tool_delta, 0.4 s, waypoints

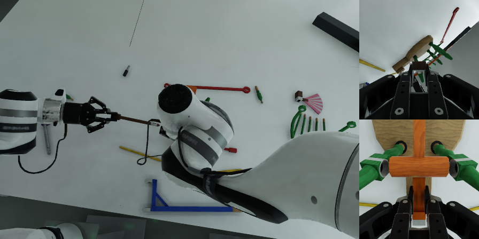R 8 664 254, 3 99 13, 98 -1 -21, 17. L -242 653 340, 92 39 11, 17 -62 77, 22. Camera 756, 1 89 45, 100 -1 0

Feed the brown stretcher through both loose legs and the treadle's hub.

R500500500500500500483 L500504501500501500478
